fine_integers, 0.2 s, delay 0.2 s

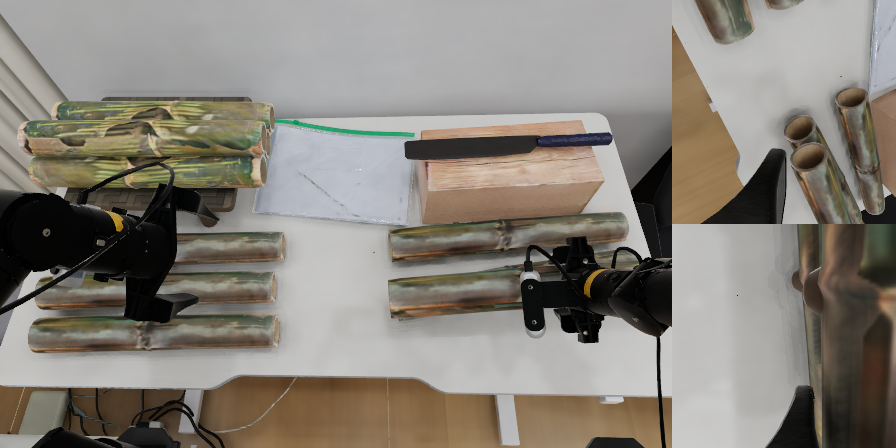R 271 -292 153, 40 2 -92, 91 8 40, 69. L 228 207 347, 31 -29 -91, 90 -22 38, 92. Camera 0 1 855, 47 7 -88, 3 -100 -6
27069,-29224,15333,19080,20746,4168,6870,22819,20707,34723,21645,16279,987,9185

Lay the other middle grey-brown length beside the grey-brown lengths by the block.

23770,-31400,7299,19261,22186,5707,4536,22401,21351,33456,22260,16415,875,9202
